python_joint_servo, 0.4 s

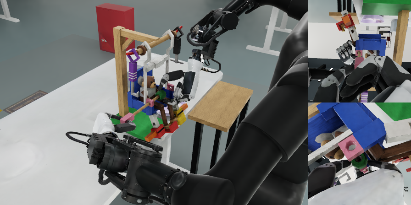R joints 93 -17 -28 77 122 -28 -24, 418 23 176, 61 75 -25, -53 16 -83, 32, tips -3 103 203, -6 158 209, -16 119 142, -33 121 143, -50 129 144. L joints -21 42 -54 -76 61 -21 -11, 430 206 177, -3 -99 -15, 100 -3 -3, 19, tips 40 112 198, 44 155 201, 41 120 137, 59 124 134, 77 131 132. Camera -9 727 686, 46 -70 -55, -83 -55 1
right.servo_j([1.618, -0.293, -0.487, 1.348, 2.130, -0.485, -0.422])
right.gripper.move(0.032)
right.move_thumb(-0.003, 0.103, 0.203)
right.move_index(-0.006, 0.158, 0.209)
right.move_middle(-0.016, 0.119, 0.142)
right.move_ring(-0.033, 0.121, 0.143)
right.move_little(-0.050, 0.129, 0.144)
left.servo_j([-0.365, 0.735, -0.943, -1.331, 1.070, -0.366, -0.192])
left.gripper.move(0.019)
left.move_thumb(0.040, 0.112, 0.198)
left.move_index(0.044, 0.155, 0.201)
left.move_middle(0.041, 0.120, 0.137)
left.move_ring(0.059, 0.124, 0.134)
left.move_little(0.077, 0.131, 0.132)

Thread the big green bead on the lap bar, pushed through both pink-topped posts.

right.servo_j([1.622, -0.290, -0.494, 1.348, 2.135, -0.480, -0.426])
right.gripper.move(0.000)
right.move_thumb(-0.003, 0.103, 0.204)
right.move_ring(-0.033, 0.122, 0.143)
left.servo_j([-0.365, 0.723, -0.940, -1.355, 1.067, -0.351, -0.164])
left.gripper.move(0.000)
left.move_index(0.044, 0.154, 0.201)
